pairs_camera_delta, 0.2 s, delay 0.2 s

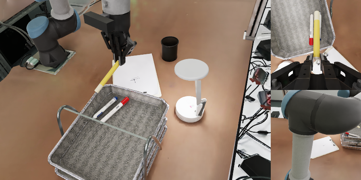R -51 -102 663, 0 75 67, -75 -44 49, 14. Camera 729, -10 -66 -74

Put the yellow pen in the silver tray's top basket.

position x=-8 y=+62 z=+38 rotation rx=-5.6 ry=-3.0 rz=+3.5 grip=-14
